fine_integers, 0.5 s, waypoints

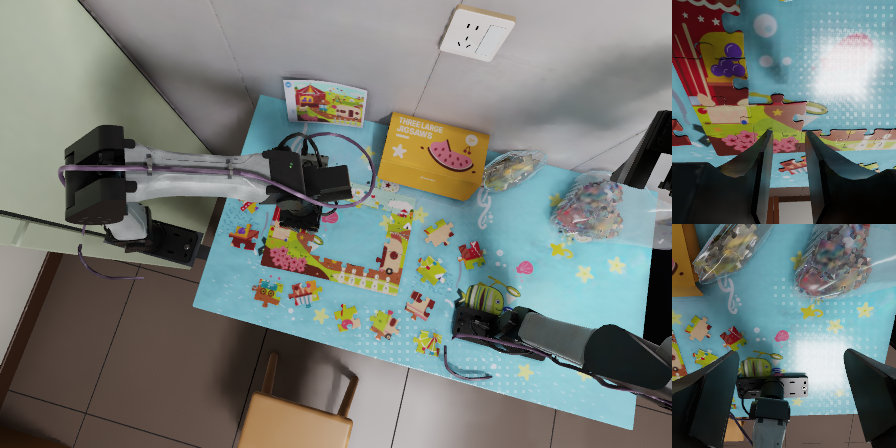R 272 -446 301, 45 -1 -89, -1 -100 0, 86. L 107 67 48, 3 -7 -100, 7 -100 7, 26. Camera -10 -35 832, 18 5 -98, 26 -97 0
27183,-44646,30137,30534,-121,7191,8623,10719,6656,4768,30721,1027,447,2593

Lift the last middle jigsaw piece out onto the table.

27186,-44642,30134,30495,-186,7134,8697,11655,6978,3356,30891,831,265,2512
